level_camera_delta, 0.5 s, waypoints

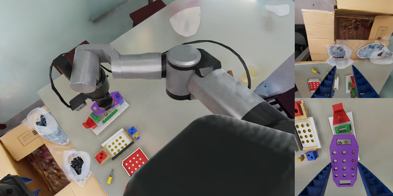R -165 735 267, 0 100 -1, -56 1 83, 58. L -373 696 -41, -6 99 14, -71 -14 69, 35. Camera 886, 0 93 36, 100 0 0

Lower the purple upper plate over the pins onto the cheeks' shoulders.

R476516494500477500487 L500500500500500500499
